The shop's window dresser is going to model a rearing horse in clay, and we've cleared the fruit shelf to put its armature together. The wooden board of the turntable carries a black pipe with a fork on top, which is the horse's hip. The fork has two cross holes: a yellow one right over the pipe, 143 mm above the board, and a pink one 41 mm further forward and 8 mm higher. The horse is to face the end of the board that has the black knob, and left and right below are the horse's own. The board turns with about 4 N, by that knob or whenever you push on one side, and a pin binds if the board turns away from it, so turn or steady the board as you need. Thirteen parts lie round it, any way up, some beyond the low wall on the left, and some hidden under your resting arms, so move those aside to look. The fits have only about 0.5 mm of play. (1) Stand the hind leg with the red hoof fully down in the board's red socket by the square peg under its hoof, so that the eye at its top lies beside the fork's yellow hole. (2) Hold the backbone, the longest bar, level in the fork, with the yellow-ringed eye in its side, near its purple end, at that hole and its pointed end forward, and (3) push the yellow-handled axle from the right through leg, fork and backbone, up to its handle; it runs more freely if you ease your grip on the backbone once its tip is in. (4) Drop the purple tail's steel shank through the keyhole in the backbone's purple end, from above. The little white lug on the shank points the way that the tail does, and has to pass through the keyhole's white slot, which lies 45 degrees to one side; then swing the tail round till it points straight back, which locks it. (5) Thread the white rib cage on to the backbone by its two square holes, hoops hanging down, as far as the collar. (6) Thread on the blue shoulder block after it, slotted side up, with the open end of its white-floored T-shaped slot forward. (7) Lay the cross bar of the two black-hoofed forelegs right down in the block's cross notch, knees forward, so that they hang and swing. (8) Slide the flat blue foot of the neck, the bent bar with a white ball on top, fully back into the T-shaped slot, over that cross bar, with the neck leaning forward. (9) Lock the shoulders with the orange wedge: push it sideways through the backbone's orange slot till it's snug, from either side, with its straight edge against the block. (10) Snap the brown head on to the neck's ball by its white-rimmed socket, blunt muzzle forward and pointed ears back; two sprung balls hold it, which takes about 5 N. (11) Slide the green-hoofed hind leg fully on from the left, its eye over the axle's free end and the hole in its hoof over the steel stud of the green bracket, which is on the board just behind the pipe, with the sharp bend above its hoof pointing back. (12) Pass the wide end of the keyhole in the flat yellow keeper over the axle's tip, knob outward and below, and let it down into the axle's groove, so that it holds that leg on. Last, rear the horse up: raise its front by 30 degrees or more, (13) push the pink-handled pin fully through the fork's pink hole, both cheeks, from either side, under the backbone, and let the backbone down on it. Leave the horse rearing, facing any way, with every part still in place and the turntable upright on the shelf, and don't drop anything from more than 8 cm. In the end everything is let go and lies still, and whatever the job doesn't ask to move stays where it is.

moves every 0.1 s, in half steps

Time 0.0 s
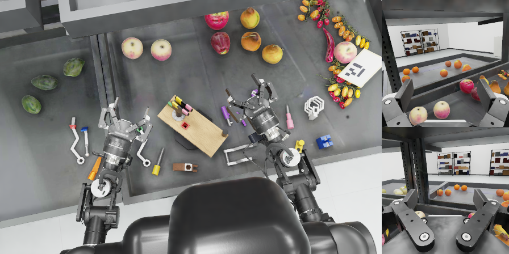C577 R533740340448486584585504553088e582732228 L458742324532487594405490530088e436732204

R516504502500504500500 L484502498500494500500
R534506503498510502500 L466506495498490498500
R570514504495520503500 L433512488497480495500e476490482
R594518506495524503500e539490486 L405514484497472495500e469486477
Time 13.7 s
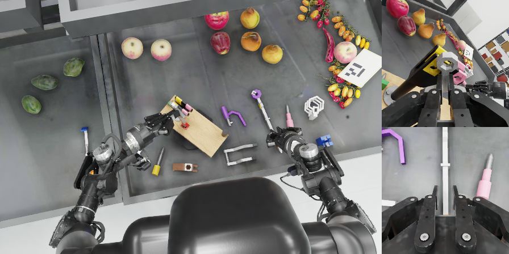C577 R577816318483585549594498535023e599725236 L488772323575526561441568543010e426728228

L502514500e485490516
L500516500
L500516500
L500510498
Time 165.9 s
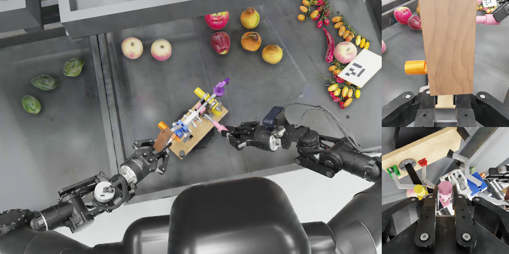C577 R525771307422557527441450437022e616695263 L481773298560548564427500568021e398705230

L513508508
L508504503498502500479
L504502501498502500479
L502500500500500500490
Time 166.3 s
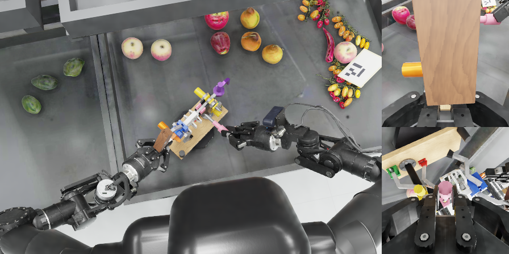C577 R525771307422557527441450437022e616695263 L482774299560548563427500569011e399706231

L502500500500500500490
L502500500500500500490
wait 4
L502494500496500501490
L502488500493500503490
L502476502491500509490
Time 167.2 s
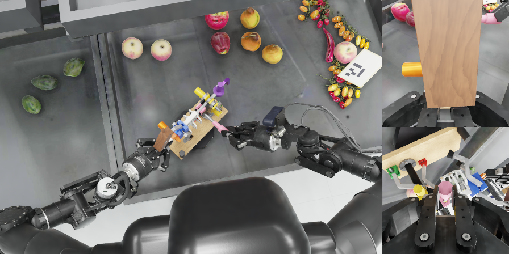C577 R525771307422557527441450437022e616695263 L482773299558553562427501568011e398705232

L502466502488500512490
L505454505485502516490
L507448507481502517490
L509444509481502517490
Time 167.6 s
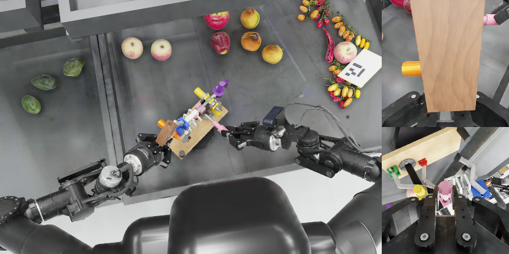C577 R525771307422557527441450437022e616695263 L482765299551568553427502568011e398700238

L512444512483502518490
L514446514483502520490
L516446517483502520490
L519446519483502518490e533442588
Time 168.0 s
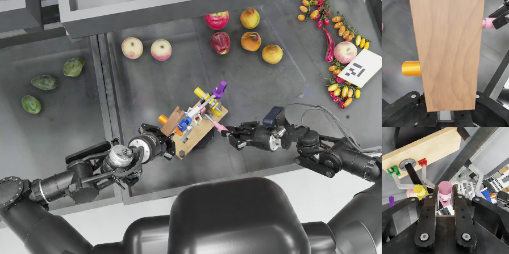C577 R525771307422557527441450437022e616695263 L484756301540582541426502567011e402695250

L521448521483502518490e539400601
L519452523487504518490
L517456523490504515490
L513468518492502511490
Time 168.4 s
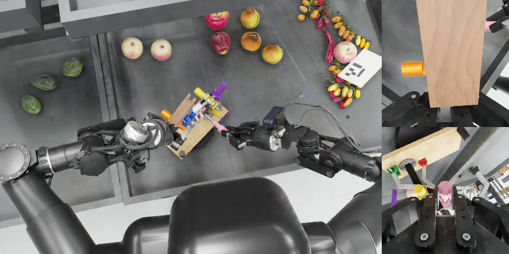C577 R525771307422557527441450437022e616695263 L487748304530590530427502568010e410678265

L510478516497502508490e528438528
L507488509
L503492507
L502496502
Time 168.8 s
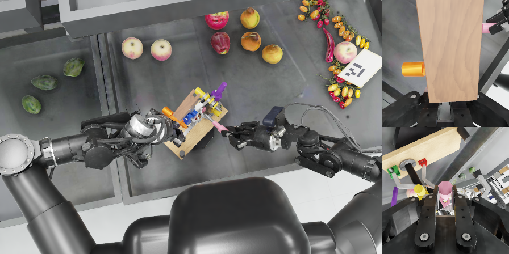C577 R525771307422557527441450437022e616695263 L488747305528592529427500569010e413672268

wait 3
R500500502
R502498502
R499498504
R497498508498500498490
R492500511
R488498514
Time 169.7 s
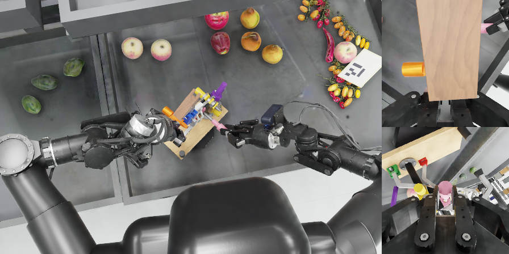C577 R524770308423558527441450437022e615695264 L488746305528591529427501568010e413672268

R486500514
R485500516
R488500514
R488498510
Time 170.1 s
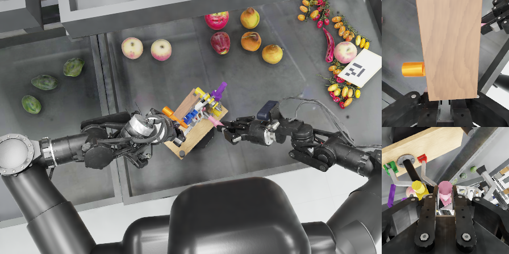C577 R522771311423558527440450437022e613696265 L488746305528591529427501568010e413672268

R491500507
R493500505
R497500504
hold
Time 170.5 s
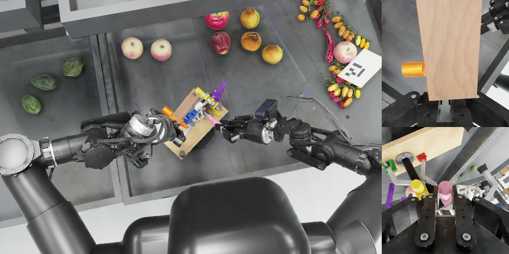C577 R521771312423558527440450437022e612697266 L488746305528591529427501568010e413672268

hold
hold
R498500502
R495500503
R491500507
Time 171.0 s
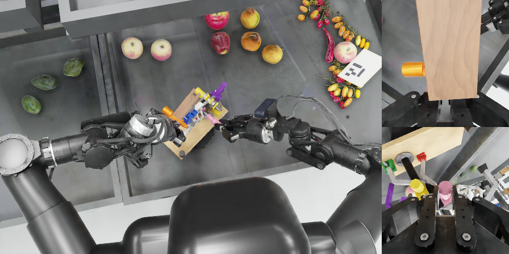C577 R520771312423558527440450437022e612697267 L488746305528591529427501568010e413672268

R486500510
R486500512
R486500514
R488500510
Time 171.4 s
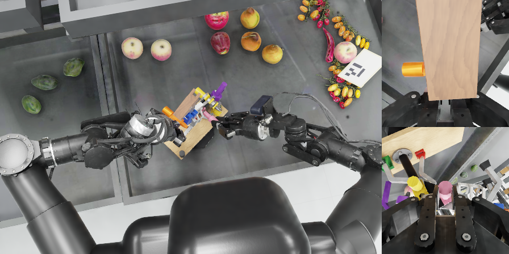C577 R517771315423558527440450437022e610698268 L488746305528591529427501568010e413672268

R493500507
R497500504
hold
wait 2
R498498502500500500514 L500502500
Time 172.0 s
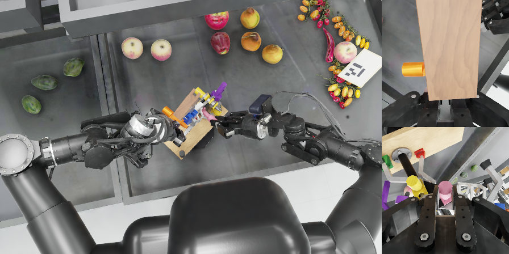C577 R517771315423558527440450437022e609698269 L488746305528591529427501568010e413671268

R498498502500500500510 L498504500502498498491
R498498502500500500508 L496508497505498497491
L495512495505500495490e493476495
L493514495505500493490e491470495
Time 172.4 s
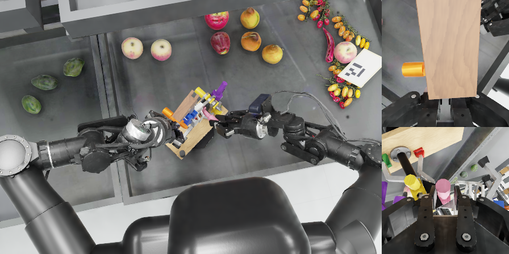C577 R517770316423558527441450437031e609698269 L488748305531589532427501568011e411670267

L489514494507500495490
L491516493507500495490
L493518493507500493490
L495516493507498493490e495486495
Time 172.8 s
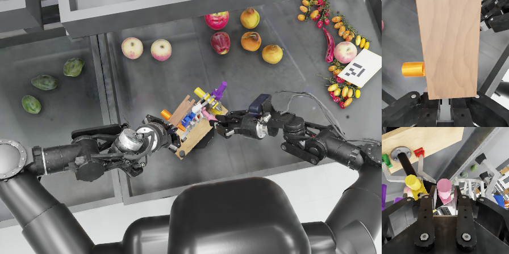C577 R517770316423558527441450437031e609698269 L486750303536586537427501568011e408670265

L495514493505498495490e500480500
L492508497
L496506497502500498491
L498504500
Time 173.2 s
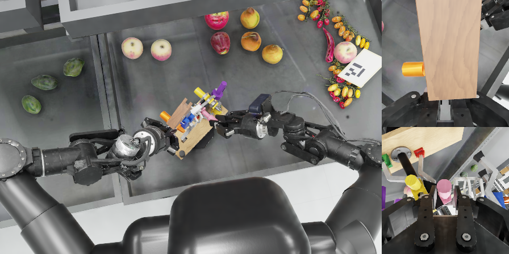C577 R517770316423558527440450437031e609698269 L486752303537584539427501568010e408668264

hold
hold
hold
L500502500500500500514
L500502500500500500512
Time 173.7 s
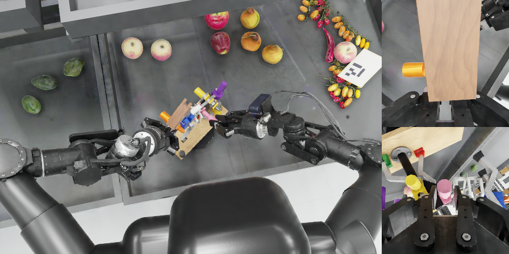C577 R517770316423558527440450437031e609698269 L486752303537584539427501568016e408668264

L500502500500500500510
L498502498
hold
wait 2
R504498499 L497496495
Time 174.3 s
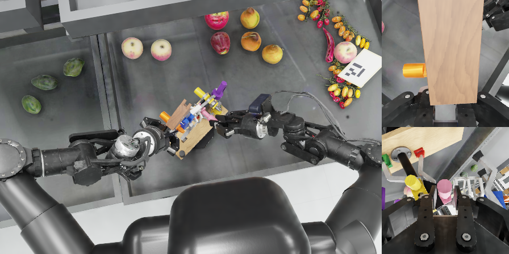C577 R517770316423558527441450437031e609698269 L486752303537584539427501568022e407668264

R509494495 L495490493
R519488493 L490474488500500498500
R527482492 L486462486501498496500
R529480492 L479442481503490482500e459464449
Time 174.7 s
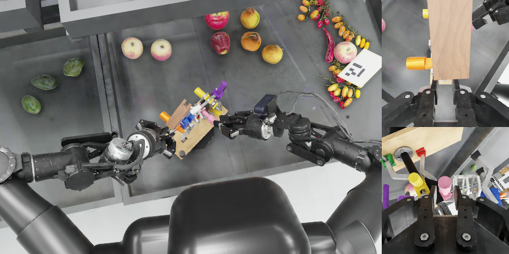C577 R521768314423558527440450437031e612695267 L483746300540583540426504567022e403665259

R528480490 L475428478504484470500e441464422
R522486491 L473416488505474454500
R515490494 L480406499507468440500
R507494497 L496410528507464438500
